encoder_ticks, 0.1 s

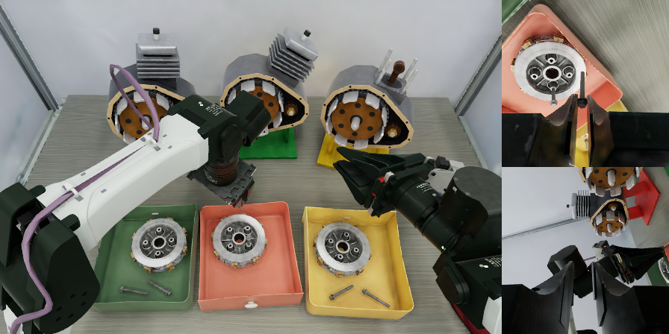R joints 10 65 36 20 -19 99, 353 -151 266, 86 48 -15, -23 11 -97, 18. L joints -38 121 113 -70 -13 -91, 369 31 125, 28 5 -96, 80 -57 20, 10. Camera 4 0 709, 60 1 -80, 2 -100 0
2159,2787,2458,2279,1836,3179,18,1619,3430,3331,1256,1901,1011,10

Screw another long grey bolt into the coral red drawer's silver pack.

2158,2787,2458,2279,1836,3179,18,1630,3489,3395,1140,1938,1057,0
